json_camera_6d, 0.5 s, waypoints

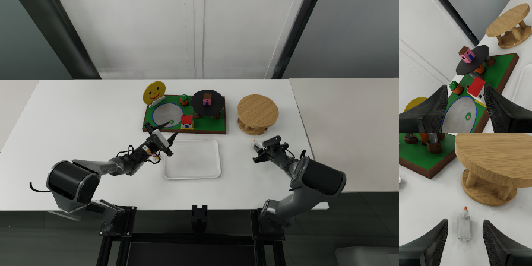R 282 58 942, -29 -34 90, 91 -40 14, 47. L -118 -16 860, 60 -60 53, 55 79 26, 50. Camera 907, 0 -52 -86
{"right": {"position": [0.282, 0.058, 0.942], "rotation": [-0.310, -0.854, -0.417, 0.907, -0.398, 0.140], "gripper": 0.047}, "left": {"position": [-0.118, -0.016, 0.860], "rotation": [0.578, -0.133, -0.805, 0.550, 0.792, 0.264], "gripper": 0.050}}

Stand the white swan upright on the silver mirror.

{"right": {"position": [0.292, 0.080, 0.952], "rotation": [-0.265, -0.896, -0.356, 0.908, -0.356, 0.219], "gripper": 0.046}, "left": {"position": [-0.118, -0.016, 0.860], "rotation": [0.577, -0.133, -0.806, 0.551, 0.792, 0.264], "gripper": 0.051}}
